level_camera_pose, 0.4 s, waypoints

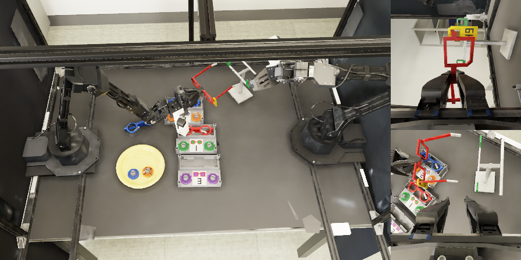R 202 935 766, -51 74 44, 76 16 63, 27. L 23 1014 784, 86 -9 50, 8 100 5, 7. Camera 1175, 0 86 52, 100 0 0
R550734441449574544576516563027 L506754446586491550508600505007

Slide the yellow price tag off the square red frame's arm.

R547735439434567532566533567027 L499746439583494555506600503000
